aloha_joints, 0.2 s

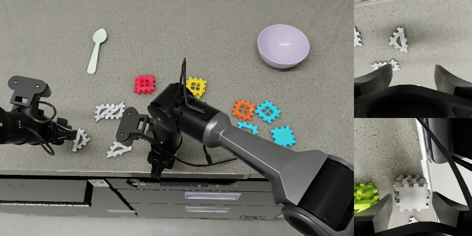R joints 52 115 -96 3 69 -25, 254 46 54, -4 14 -99, -97 23 7, 62. L joints 3 73 -49 -7 47 18, 288 299 90, 43 -13 -89, 20 98 -5, 62. Camera 4 -5 715, 45 4 -89, 2 -100 -3
[0.060, 1.277, -0.851, -0.129, 0.820, 0.306, 0.72, 0.905, 2.005, -1.680, 0.059, 1.211, -0.438, 0.72]

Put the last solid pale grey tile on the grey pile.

[0.060, 1.277, -0.851, -0.129, 0.820, 0.306, 0.73, 0.882, 1.918, -1.621, 0.050, 1.217, -0.421, 0.73]
